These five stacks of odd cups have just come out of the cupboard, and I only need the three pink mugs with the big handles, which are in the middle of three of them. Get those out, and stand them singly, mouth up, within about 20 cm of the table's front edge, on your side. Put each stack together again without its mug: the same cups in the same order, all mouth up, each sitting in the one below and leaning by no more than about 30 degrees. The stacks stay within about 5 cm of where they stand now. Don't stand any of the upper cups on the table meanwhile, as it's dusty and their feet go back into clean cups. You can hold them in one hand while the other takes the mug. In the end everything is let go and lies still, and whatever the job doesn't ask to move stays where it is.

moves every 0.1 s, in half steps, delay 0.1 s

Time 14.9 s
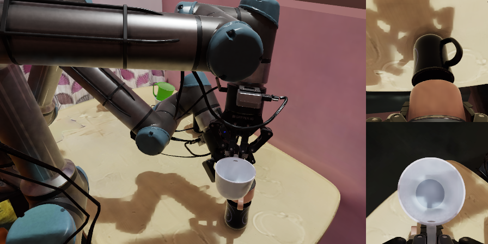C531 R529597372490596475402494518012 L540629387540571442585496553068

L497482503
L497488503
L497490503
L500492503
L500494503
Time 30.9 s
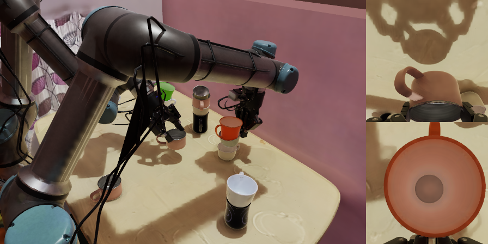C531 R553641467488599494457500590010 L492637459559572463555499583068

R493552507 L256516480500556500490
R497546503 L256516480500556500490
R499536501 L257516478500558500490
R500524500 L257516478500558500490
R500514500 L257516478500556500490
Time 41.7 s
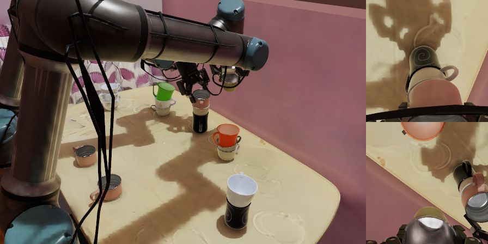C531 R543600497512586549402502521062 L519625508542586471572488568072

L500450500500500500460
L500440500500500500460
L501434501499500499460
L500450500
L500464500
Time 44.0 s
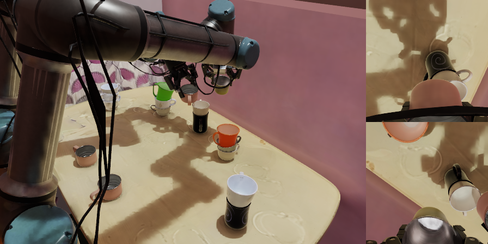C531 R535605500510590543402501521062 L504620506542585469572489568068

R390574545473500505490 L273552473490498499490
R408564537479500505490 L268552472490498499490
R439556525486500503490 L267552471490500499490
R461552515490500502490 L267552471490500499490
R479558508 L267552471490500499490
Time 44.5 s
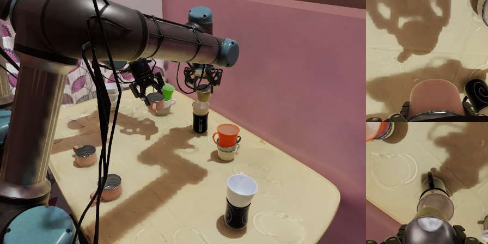C531 R519615506508595531402501520062 L470627503542583465572492569068

R489564503 L266554469490500499490
R493568502 L267554468490500499490
R497568500 L267554468490500499490
R497556500 L267554468490500499490
R497544500 L267552468490498499490
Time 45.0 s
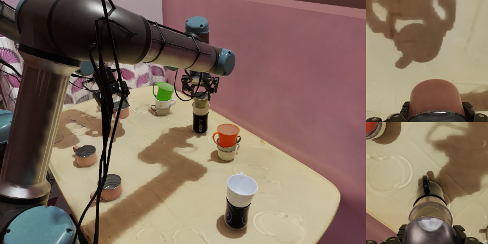C531 R518624507508595530402501520062 L435635499543581461572495569068

R497528500 L268552467490498499490
R499518499 L268552467490498499490
R499512499 L287556467490500499490
R499508499 L305560471491500497490
R499506499 L352568477493500499490
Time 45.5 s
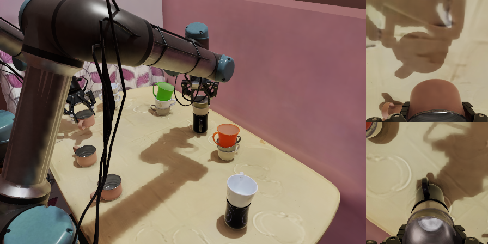C531 R517628507508595530402501520062 L400643495544579458572498570068

R499506499 L392574481
R499506499 L433568487
R499506499 L463558490
R499504499 L481542494
R499504499 L490526496
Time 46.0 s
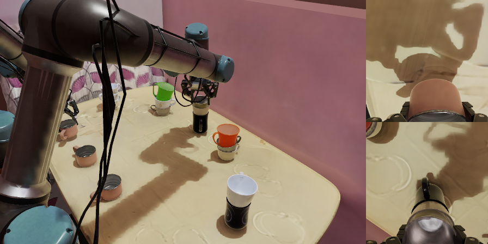C531 R517628507508595530402502520062 L385652493544578456572499570068

R499504499 L494516497
R499504499 L497508497
L497506497
L497504497
hold
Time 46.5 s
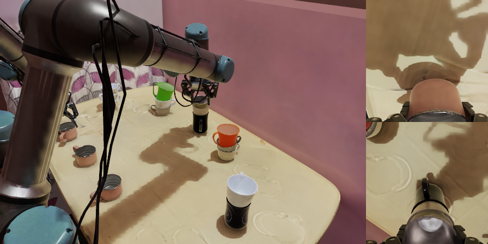C531 R517628507508595530402502520062 L384655493544578456572499570068

hold
hold
hold
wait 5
R499504499500500500525 L501500501500500500520
R499504499500500500525 L501500501500500500520
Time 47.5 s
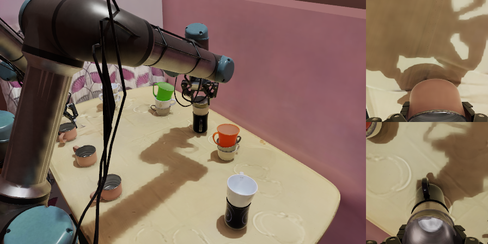C531 R517628507508595530402502520062 L384655493544578455572500570068

R499504499500500500525 L501500501500500500520
R499502499499500501525 L500498503500500500520
R497474492499500501522 L491478513500500500519
R495446485500500500505 L478458523
R495402479 L483430512
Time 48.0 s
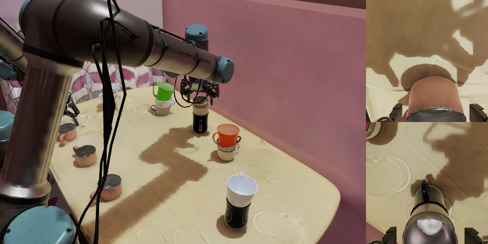C531 R517629506507595529402501520087 L383654493544578455572500570088

R496362475 L491406497
R496352477 L508406477
R497352480 L523414461
R498384487 L523438464
R500418492 L519460474
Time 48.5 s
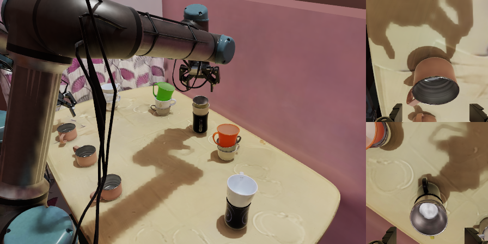C531 R516612503507595529402501521087 L383642492544578455572500570088

R500448494 L511478483
R500470497 L505490489
R501480499 L501496493
R500486500 L501500496
R501488501
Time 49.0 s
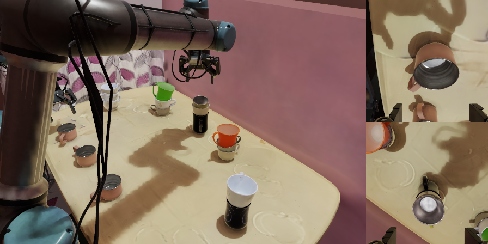C531 R516605502507595529402501521087 L385638490544578455572500570088

R501492501
R501494501
hold
hold
hold
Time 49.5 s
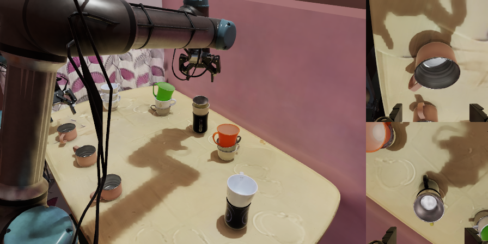C531 R516603503508595530402502520087 L385638489544578455572500570088

hold
hold
hold
hold
hold
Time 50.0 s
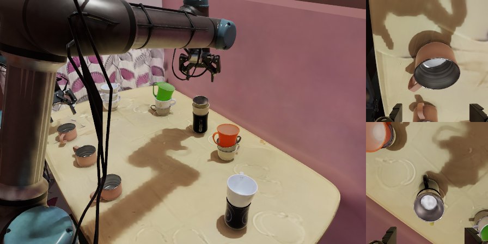C531 R516603503508595530402502520087 L385639489544578455572500570088

hold
hold
hold
hold
hold
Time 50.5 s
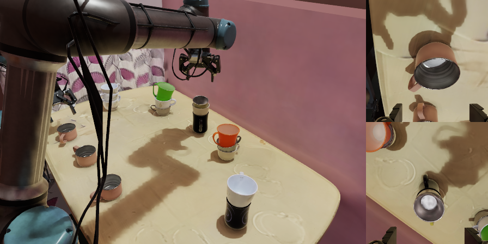C531 R516603503508595530402502520087 L385639489544578455572500570088

hold
hold
hold
hold
hold
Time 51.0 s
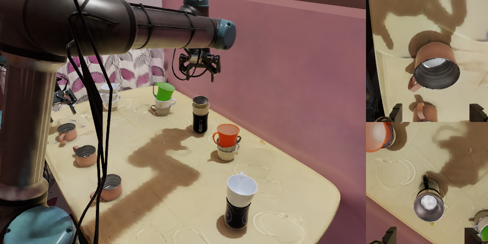C531 R516603503508595530402502520087 L385639490544578455572500570088

done
